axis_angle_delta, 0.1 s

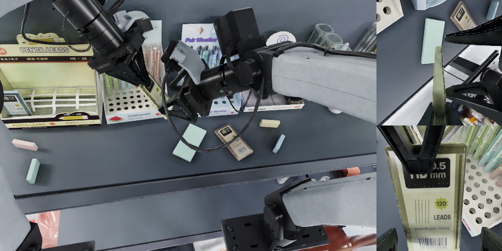R 268 -48 133, 30 71 -63, 91 -42 -3, 67. L 284 5 172, -24 -54 -81, -32 -74 59, 9. Camera -91 15 554, 55 -17 -82, -18 -98 9

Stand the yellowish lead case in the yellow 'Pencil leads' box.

right position: -1.6 -4.3 -0.1; rotation: -0.60 0.64 -0.47 12.8; gripper: 6.8
left position: 1.3 6.0 0.4; rotation: 0.38 -0.56 -0.74 19.8; gripper: 0.0
